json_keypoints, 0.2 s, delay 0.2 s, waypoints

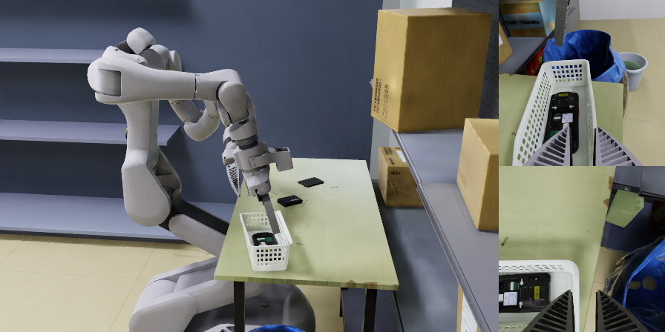R 460 -413 148, 28 3 -96, 21 -98 3, 25. L 350 -170 143, 22 -78 -59, -97 -22 -7, 25. Camera 537 -1764 813, -10 93 -34, 99 11 0
{"right": {"points": [426.2, -416.7, 262.9, 455.6, -390.7, 147.3, 465.0, -434.7, 148.5]}, "left": {"points": [323.8, -77.0, 214.0, 328.2, -175.1, 141.5, 371.9, -165.2, 144.7]}}

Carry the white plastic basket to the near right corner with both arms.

{"right": {"points": [425.1, -411.3, 263.9, 453.0, -383.0, 148.4, 462.8, -428.3, 148.9]}, "left": {"points": [323.6, -77.4, 216.7, 326.4, -175.5, 143.9, 371.3, -165.8, 147.1]}}
